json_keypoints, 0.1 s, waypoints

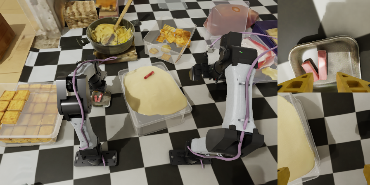R 276 -270 307, 46 0 -89, 1 -100 1, 94. L 365 245 66, 13 -3 -99, -22 -98 0, 28. Camera -171 39 842, 56 -2 -83, -2 -100 2
{"right": {"points": [220.8, -270.2, 413.4, 275.0, -213.2, 306.2, 276.4, -327.6, 307.1]}, "left": {"points": [348.7, 248.8, 184.8, 359.6, 221.4, 66.0, 370.1, 268.3, 65.9]}}

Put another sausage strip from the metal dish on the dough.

{"right": {"points": [220.8, -270.2, 413.5, 274.9, -213.2, 306.3, 276.4, -327.6, 307.2]}, "left": {"points": [348.9, 252.2, 192.3, 366.2, 222.3, 74.9, 377.8, 269.2, 74.6]}}
